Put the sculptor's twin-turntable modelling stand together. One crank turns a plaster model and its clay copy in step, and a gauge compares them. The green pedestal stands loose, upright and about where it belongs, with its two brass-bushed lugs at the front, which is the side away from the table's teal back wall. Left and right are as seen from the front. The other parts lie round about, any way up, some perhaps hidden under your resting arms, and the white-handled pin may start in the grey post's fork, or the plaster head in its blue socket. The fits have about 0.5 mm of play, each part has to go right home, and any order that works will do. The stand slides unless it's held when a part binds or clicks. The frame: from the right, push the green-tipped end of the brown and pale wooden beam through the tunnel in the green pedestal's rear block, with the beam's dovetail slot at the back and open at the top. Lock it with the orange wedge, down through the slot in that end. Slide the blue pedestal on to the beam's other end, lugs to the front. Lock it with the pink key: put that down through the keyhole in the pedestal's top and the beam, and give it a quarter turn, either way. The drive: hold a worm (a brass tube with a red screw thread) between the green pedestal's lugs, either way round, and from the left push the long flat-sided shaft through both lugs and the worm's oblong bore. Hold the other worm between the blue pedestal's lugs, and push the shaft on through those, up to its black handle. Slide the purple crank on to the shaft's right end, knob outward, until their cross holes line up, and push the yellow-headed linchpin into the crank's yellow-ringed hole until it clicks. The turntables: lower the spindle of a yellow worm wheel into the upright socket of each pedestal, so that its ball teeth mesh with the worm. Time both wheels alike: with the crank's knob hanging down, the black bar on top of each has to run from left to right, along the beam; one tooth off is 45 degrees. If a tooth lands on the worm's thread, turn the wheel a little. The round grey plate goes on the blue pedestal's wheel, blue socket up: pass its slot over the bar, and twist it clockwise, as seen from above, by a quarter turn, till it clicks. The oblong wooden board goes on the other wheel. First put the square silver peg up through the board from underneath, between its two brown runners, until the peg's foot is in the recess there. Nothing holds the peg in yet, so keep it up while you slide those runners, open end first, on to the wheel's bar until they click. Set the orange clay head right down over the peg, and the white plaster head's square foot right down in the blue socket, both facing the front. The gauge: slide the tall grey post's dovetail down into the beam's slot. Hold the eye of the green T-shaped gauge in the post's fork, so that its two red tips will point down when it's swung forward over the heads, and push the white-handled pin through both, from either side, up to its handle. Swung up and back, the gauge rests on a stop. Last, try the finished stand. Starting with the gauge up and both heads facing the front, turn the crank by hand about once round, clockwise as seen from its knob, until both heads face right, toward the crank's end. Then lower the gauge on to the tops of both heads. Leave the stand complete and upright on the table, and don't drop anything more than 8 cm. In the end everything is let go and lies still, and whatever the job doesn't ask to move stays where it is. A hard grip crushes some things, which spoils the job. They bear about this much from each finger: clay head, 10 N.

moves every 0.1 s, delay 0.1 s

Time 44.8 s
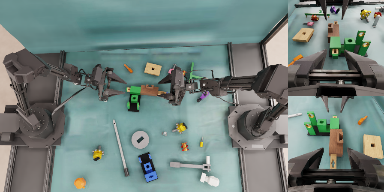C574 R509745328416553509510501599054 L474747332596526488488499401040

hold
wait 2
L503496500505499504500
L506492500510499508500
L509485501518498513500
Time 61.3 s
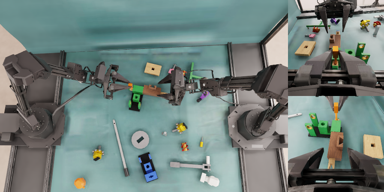C574 R509745328416553508510501599054 L481740332597518486485503401011

L500515501498504501490
L499518501497504502490
L498522501497503503490
L497525501497502505490
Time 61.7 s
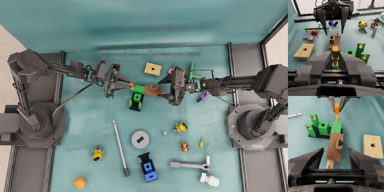C574 R509745328416553508510501599054 L482740333597514481480503402011

L495528500497501507490
L494530500497500508490
L493532500497499509490
L492535499497499510490
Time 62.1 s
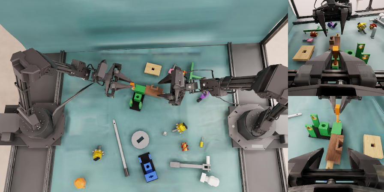C574 R509745328416553508510501599054 L483740333597512479478504402011

L492538499497499510490
L492538499497499510490
L492538499497499511490
L491538498496499511490
L491537499497499511490
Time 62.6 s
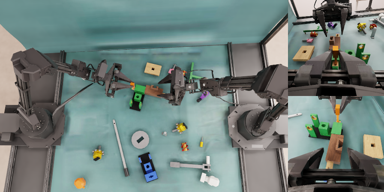C574 R509745328416553508510501599054 L483740333597511478478504403011

L491538498496499511490
L491537498497499511490
L491537498497499511490
L491537498496499511490
L491537498496499511490
L491537499497498511490
L491537498496498511490
L491537498496499511490
L491537499496499511490
L491538498496499511490
L491537499497499511490
L490538498497498511490
L490537499496498511490
L500500500500500500490
hold
L500498500
